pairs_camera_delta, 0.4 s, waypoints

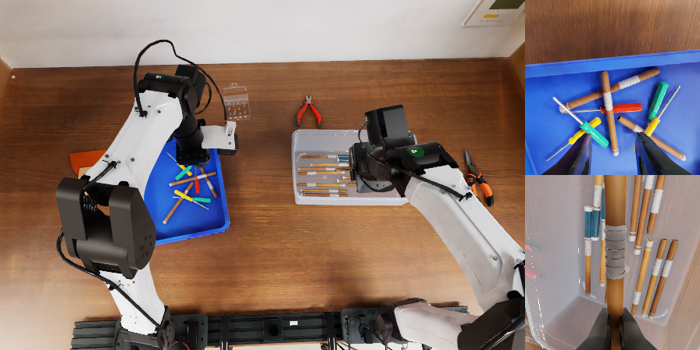R 214 -16 709, -6 0 100, 9 100 0, 7. L -147 -37 740, 6 42 91, 12 90 -42, 28. Camera 794, 1 -37 -93

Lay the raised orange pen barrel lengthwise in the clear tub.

R: position x=+27 y=-15 z=+3 rotation rx=-3.8 ry=+0.6 rz=+3.9 grip=-7 | L: position x=-3 y=+0 z=+4 rotation rx=-0.2 ry=-0.1 rz=+1.5 grip=+1
